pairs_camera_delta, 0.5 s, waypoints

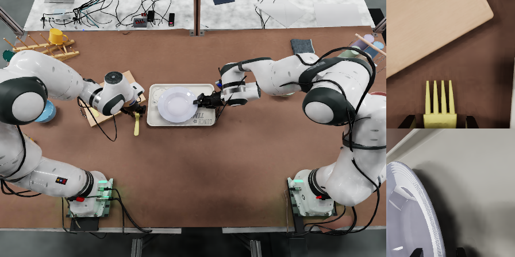R 22 -136 1120, -77 9 64, 62 38 69, 32. L -311 -76 1129, 1 35 94, 100 -1 -1, 46. Camera 1040, -1 -36 -93

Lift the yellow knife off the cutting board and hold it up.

R: position x=+1 y=+2 z=-1 rotation rx=-0.1 ry=+0.0 rz=-0.1 grip=-1 | L: position x=+0 y=+1 z=+0 rotation rx=-0.4 ry=+0.1 rz=+0.0 grip=-1
